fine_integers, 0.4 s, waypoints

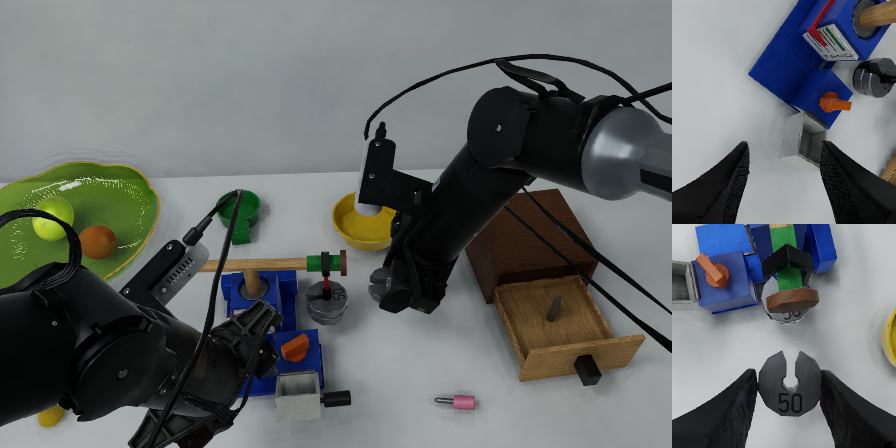R 364 -31 81, 8 40 -92, 99 -17 1, 44. L 245 112 92, 34 -22 -91, 61 -69 39, 49. Camera 8 25 540, 69 0 -72, -3 -100 -3
36446,-3109,8118,-21767,-18343,-4693,4390,24549,11237,9240,25916,10189,3455,4914

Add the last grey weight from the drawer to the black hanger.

36712,-150,8446,-21372,-18471,-4798,3934,24520,11217,9217,25905,10211,3428,5003
